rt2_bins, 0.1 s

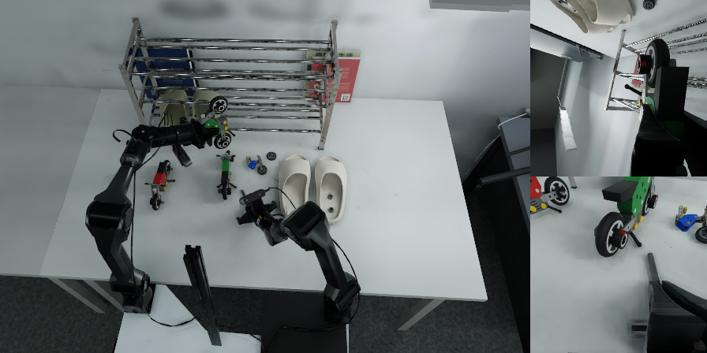R 331 -10 10, 72 43 -54, 51 -86 -1, 8. L 436 96 288, 47 -81 -35, 80 56 -22, 23. Camera -349 -123 1351, 51 4 -86, 6 -100 -1

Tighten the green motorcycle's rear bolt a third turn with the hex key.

0 128 128 134 128 128 128 255 128 128 128 128 128 128 255
